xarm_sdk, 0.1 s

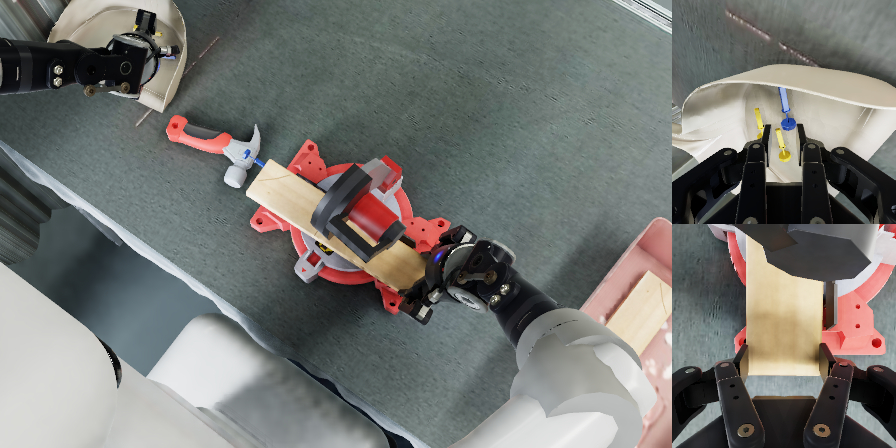R 399 -141 66, 0 34 -94, 100 4 1, 61. L 478 422 30, 40 41 -82, -83 -22 -52, 27. Camera 138 -179 1102, 24 16 -96, 56 -83 0
right.set_servo_cartesian([399.3, -141.3, 66.3, 179.1, -19.8, 92.6])
right.set_gripper_position(580)
left.set_servo_cartesian([477.8, 422.1, 29.7, -147.7, 14.4, -65.9])
left.set_gripper_position(254)

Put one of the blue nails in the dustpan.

right.set_servo_cartesian([399.5, -141.5, 66.4, 179.1, -19.7, 92.6])
right.set_gripper_position(190)
left.set_servo_cartesian([477.8, 424.4, 29.8, -147.6, 14.5, -65.5])
left.set_gripper_position(267)
